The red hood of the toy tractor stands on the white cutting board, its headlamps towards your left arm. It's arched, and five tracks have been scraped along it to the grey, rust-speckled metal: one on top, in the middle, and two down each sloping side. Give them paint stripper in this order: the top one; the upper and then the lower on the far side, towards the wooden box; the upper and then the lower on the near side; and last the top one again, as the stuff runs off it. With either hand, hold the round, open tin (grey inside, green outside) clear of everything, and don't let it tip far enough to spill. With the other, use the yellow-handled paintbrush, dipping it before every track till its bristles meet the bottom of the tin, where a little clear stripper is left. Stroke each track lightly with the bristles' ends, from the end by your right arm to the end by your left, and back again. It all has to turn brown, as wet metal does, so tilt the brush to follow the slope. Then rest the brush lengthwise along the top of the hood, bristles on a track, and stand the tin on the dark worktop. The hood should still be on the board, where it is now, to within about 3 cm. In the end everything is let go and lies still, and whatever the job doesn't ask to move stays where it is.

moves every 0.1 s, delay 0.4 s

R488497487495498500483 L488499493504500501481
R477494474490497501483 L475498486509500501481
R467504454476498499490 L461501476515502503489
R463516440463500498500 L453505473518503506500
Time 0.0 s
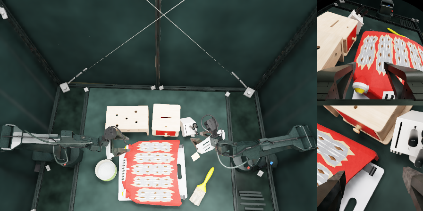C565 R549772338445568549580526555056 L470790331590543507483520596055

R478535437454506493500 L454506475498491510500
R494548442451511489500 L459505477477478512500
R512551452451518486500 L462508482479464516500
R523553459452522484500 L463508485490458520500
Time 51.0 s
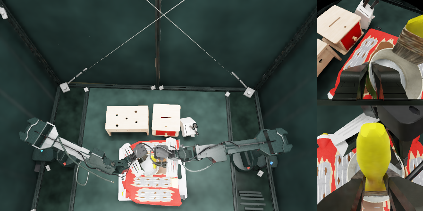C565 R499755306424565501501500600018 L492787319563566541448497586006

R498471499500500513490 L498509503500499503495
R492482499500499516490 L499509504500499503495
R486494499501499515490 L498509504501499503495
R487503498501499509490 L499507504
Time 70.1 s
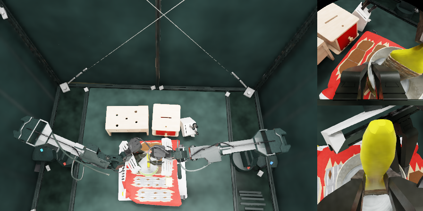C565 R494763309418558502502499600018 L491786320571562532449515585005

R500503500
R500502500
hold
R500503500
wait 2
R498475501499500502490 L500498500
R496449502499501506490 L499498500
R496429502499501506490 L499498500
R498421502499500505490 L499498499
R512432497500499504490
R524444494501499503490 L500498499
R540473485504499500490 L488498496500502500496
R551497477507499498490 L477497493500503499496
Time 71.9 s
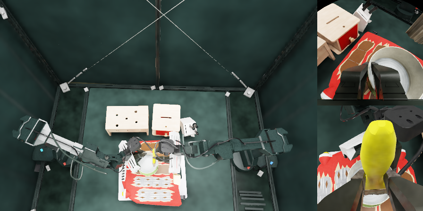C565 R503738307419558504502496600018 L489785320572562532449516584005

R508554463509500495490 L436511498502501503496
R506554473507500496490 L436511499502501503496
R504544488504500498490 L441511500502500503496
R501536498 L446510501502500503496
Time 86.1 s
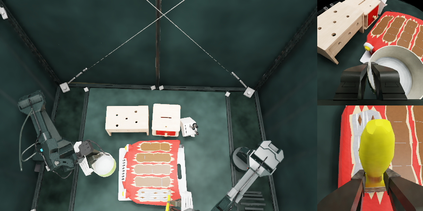C565 R516781264427562528501460592018 L440783318569562537449505586004

R499496500
R499497500
R500498501
hold
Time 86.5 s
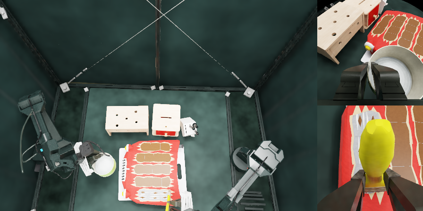C565 R516780264427562528501460592018 L440784318569562537449504586004

hold
hold
hold
hold
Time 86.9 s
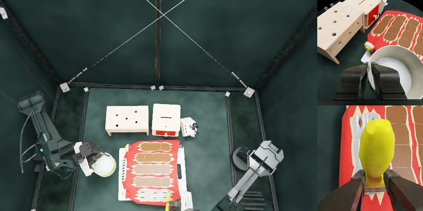C565 R516779264426562528502461592018 L440784318569562537449504586004

R500502501
R500504501
R500506503
R501507504
R501509504
R501509504
R501509505
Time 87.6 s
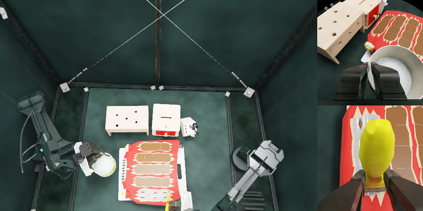C565 R515779264426562527502462592018 L440784318569562538449504586004

R502510504
R502510505
R502511505
R500500500500500500490
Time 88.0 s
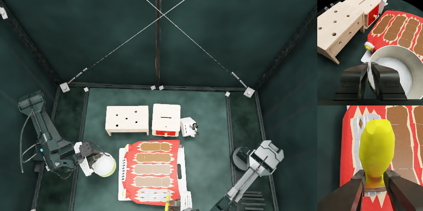C565 R515781264426561527502462592018 L440784318569562538449504586004

R500500500
hold
hold
hold
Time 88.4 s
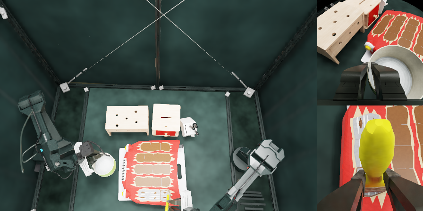C565 R515781265425561526502463593018 L440784318569562538449504586004

R489501502 L500499501499500500496
R477502503500501500490
R461504504
R453505504
R449505503
R449503501
R449501501
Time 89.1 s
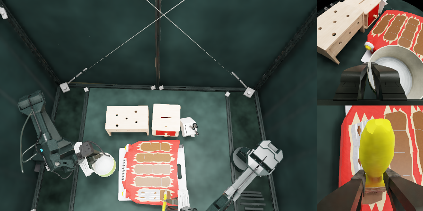C565 R509780266425561527503463593018 L440784318569562537450504586004

R449501500
R456501501
R464501501
R483500493500496507490
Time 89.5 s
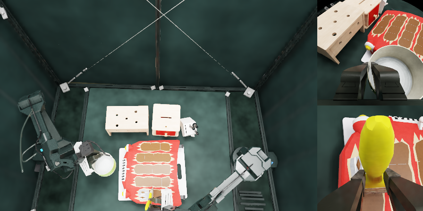C565 R493780266425561527503463593018 L440784318569563537449504586004

R499499487500492514490
R505501488501490518490
R506500491501489519490
R504497497502491518490
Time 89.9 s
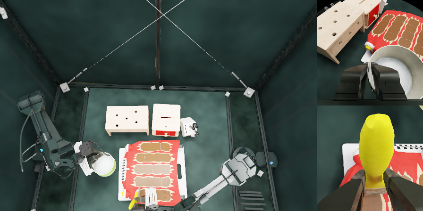C565 R478780267424559527504463593018 L440783318569563537449504586004

R503497503503493516490
R517500500503495510490
R531502496503496504490
R550505495502497501490 L509497500499499499496
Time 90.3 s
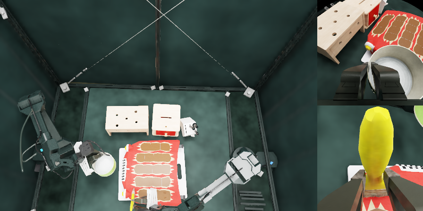C565 R478780266410540520504464593018 L440783318569563537449504586004

R565507495502498499490 L518495499499498499496
R573507496 L531494500499498498496
R574507498 L540495500
R573508500503500498490 L545496500
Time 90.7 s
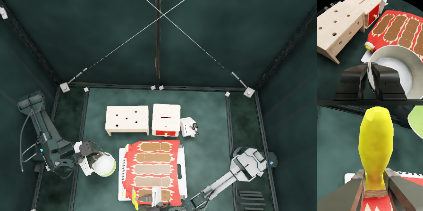C565 R485781266407532517504463593018 L441784318569563537449505586004

R573507500503500498490 L546495500
R570508501 L545495500499501498496
R566508501 L545495499499500497496
R544486496499500498490 L545494499499501497496
